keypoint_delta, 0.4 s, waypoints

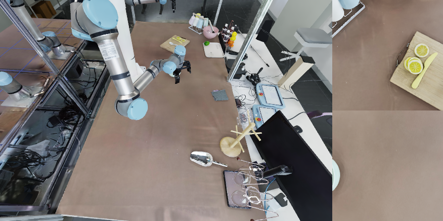R 86 831 906, -3 98 19, 17 19 -97, 87. L 106 704 1940, 16 99 -3, -14 0 -99, 87. Camera 1005, 1 82 57, 100 -1 0

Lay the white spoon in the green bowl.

R488478469498502501500500492
